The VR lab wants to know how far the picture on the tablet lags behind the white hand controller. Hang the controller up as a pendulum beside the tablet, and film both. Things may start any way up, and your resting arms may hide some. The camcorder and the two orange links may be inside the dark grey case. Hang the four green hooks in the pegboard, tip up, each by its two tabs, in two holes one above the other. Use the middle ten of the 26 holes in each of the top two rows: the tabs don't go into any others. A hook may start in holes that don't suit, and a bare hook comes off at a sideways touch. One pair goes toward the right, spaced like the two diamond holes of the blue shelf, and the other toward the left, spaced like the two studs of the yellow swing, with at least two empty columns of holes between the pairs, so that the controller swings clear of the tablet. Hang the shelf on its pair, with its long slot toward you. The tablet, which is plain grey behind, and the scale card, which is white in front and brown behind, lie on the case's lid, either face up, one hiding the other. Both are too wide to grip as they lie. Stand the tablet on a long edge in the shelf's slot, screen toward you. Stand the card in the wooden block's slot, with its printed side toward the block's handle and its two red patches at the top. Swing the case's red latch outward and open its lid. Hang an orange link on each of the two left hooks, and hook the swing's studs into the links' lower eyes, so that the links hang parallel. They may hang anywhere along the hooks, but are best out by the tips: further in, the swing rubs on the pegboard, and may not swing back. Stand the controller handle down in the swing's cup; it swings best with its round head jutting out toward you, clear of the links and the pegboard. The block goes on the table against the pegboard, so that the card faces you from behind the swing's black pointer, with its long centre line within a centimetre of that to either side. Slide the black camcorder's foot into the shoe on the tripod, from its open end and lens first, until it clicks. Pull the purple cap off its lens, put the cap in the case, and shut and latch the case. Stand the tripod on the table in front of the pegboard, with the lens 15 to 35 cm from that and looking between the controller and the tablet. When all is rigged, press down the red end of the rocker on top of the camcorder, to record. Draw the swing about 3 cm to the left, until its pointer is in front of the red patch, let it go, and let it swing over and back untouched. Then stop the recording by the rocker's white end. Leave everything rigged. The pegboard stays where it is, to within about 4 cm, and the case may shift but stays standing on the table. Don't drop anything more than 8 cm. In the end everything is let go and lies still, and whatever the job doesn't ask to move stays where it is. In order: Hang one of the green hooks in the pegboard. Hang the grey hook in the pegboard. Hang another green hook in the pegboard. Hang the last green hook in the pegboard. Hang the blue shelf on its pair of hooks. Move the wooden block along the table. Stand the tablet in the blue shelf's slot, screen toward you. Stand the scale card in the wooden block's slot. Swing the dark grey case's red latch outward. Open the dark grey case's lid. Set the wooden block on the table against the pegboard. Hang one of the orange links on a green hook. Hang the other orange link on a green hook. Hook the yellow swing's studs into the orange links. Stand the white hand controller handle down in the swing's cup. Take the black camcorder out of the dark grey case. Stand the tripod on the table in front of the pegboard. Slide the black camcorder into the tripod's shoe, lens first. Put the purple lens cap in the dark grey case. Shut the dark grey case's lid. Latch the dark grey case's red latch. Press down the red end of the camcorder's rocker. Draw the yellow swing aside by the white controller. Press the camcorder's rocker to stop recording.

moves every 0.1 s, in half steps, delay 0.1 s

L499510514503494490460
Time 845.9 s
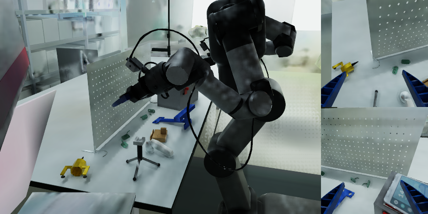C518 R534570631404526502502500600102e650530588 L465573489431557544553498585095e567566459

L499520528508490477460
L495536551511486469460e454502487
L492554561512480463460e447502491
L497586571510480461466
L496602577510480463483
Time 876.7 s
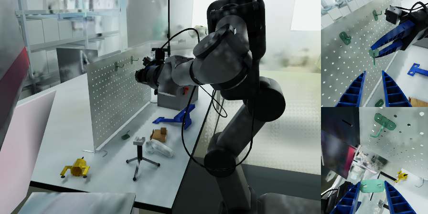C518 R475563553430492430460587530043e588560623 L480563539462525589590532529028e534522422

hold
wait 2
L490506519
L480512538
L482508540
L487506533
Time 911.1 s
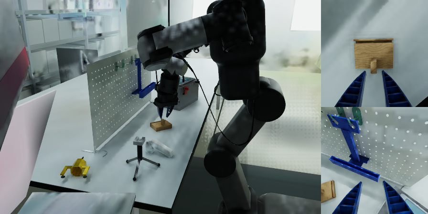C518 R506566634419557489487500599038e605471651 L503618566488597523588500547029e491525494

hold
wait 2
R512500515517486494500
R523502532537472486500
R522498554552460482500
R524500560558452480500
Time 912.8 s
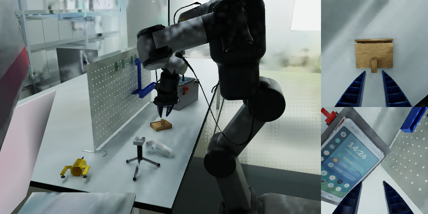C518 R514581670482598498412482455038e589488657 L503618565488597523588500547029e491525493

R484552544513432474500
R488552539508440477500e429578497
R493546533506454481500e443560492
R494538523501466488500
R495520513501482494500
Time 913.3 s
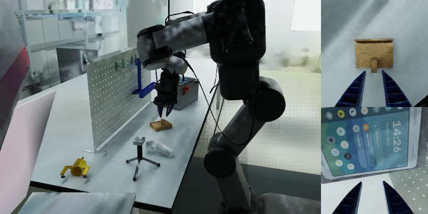C518 R512592679500600500441500419038e576503658 L503618565488597523588500547029e491525493

R498508504
hold
hold
hold
R500520498498498500500
R500538496498496500500
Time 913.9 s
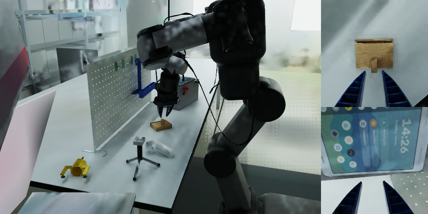C518 R512593679499600500442500419038e574505657 L503618565488597523588500547029e491525493

R504536498
R504526500
R502518502
R502516500
R500508502
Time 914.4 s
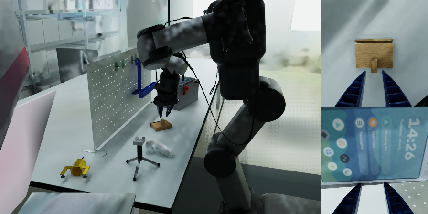C518 R512600679500600500442500418038e573508657 L503618565488597523588500547029e491525493

hold
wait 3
R502498500
R502494500
R500490500
R500488500
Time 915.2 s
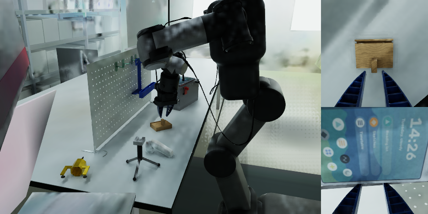C518 R513599679500600500443500418038e574508657 L503618565488597523588500547029e491525493

R509490491
R520494484
R528498483
R530500483
R530500481
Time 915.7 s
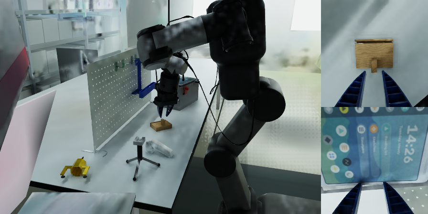C518 R518598675500600500442500418038e579504658 L503618565488597523588500547029e491525493

R530500481
R530500481
R532500481
R517478490
R502456500
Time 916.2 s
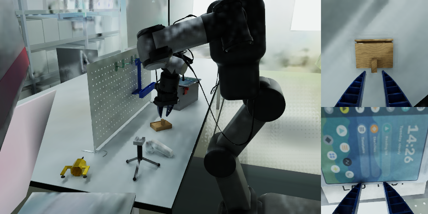C518 R524596672500600499442500418038e584500659 L503618565488597523588500547029e491525493

R492466505
R492486501
hold
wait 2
R485480490486518505494
R470462481473538513494
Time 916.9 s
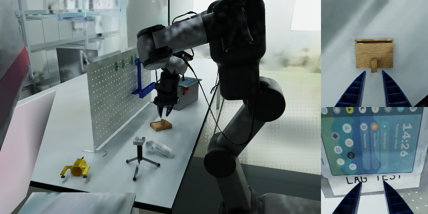C518 R522592670499600495439495421036e586497659 L503618565488597523588500547029e491525493

R470450483463554516500
R480448480455562513500
R500456482450566505500
R518464476446566502500
R540480478445566492500
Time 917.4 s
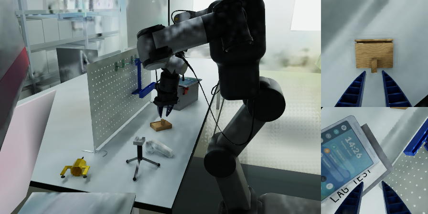C518 R519578660475586455408464482033e591495659 L503618565488597523588500547029e491525493

R554490478446564486500
R568502475446562480500
R576512476445562476500
R582522473445562472500
R586530473445562470500
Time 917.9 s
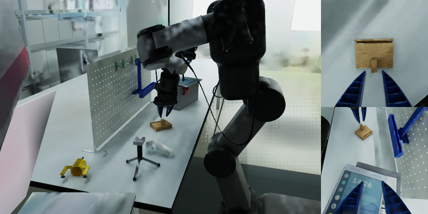C518 R534578652455562436414490550033e600494658 L503618565488597523588500547029e491525493

R579532470443562472500
R577534470443562474500
R567534471442564480500
R562534473442564484500
R556534474441564490500e568554477
